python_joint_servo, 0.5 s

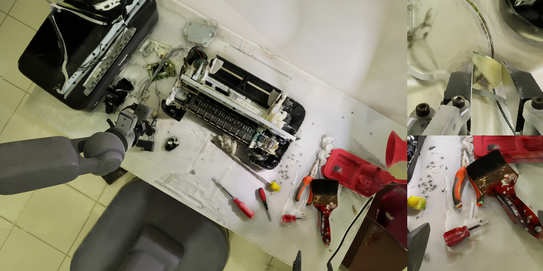R joints -120 49 42 113 34 -1 -4, 295 -339 164, 78 20 -60, 24 -97 0, 88. L joints 60 -37 23 -98 -75 11 -40, 361 297 11, 51 5 -86, 11 -99 1, 23. Camera 360 93 928, 4 3 -100, 58 -81 1
right.servo_j([-2.102, 0.862, 0.735, 1.979, 0.598, -0.026, -0.063])
right.gripper.move(0.088)
left.servo_j([1.043, -0.652, 0.396, -1.707, -1.304, 0.186, -0.705])
left.gripper.move(0.023)

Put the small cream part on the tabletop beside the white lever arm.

left.servo_j([1.118, -0.574, 0.388, -1.895, -1.325, 0.160, -0.817])
left.gripper.move(0.014)
